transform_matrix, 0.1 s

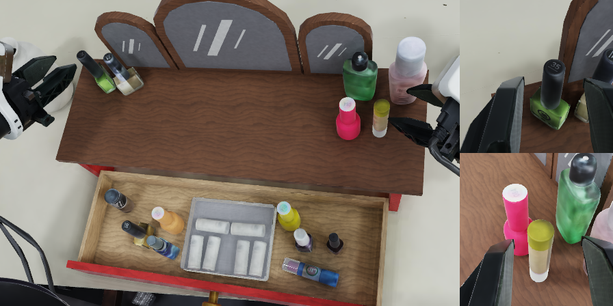R 333 -234 200, 48 76 -43, 84 -54 -1, 31. L 397 175 208, 84 -33 -43, -37 -93 0, 30. Camera 95 -189 709, 34 25 -91, 9 -97 -23
right matrix: 0.233 0.844 0.484 0.333 0.356 -0.537 0.765 -0.234 0.905 -0.006 -0.425 0.200; gripper: 0.031
left matrix: 0.398 -0.371 0.839 0.397 -0.161 -0.929 -0.334 0.175 0.903 -0.002 -0.429 0.208; gripper: 0.030

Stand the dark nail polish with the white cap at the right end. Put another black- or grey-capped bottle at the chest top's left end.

right matrix: 0.235 0.846 0.479 0.332 0.353 -0.533 0.769 -0.234 0.906 -0.011 -0.424 0.200; gripper: 0.032
left matrix: 0.398 -0.371 0.839 0.397 -0.160 -0.929 -0.334 0.175 0.903 -0.001 -0.429 0.208; gripper: 0.031
